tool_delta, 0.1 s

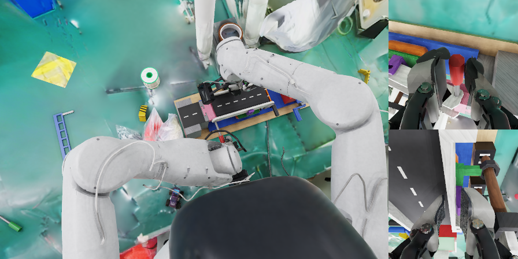R 140 922 359, 12 99 3, -32 1 95, 17. L 103 928 152, 16 93 34, -92 27 -30, 16. Camera 1044, 0 98 22, 100 0 0

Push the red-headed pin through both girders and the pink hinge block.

R500500500500500500499 L491500502500499500497
